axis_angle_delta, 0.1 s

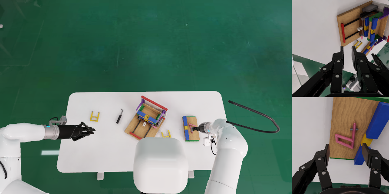R 554 -340 80, 32 8 -94, -24 97 0, 59. L 432 310 292, 31 -53 -79, 65 -49 58, 15. Camera 75 8 1393, 47 1 -88, 4 -100 1

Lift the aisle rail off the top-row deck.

right position: 0.5 0.1 -1.0; rotation: 0.16 -0.25 -0.95 0.1; gripper: 5.9
left position: 0.0 0.0 0.0; rotation: -0.14 -0.68 -0.71 0.1; gripper: 1.6
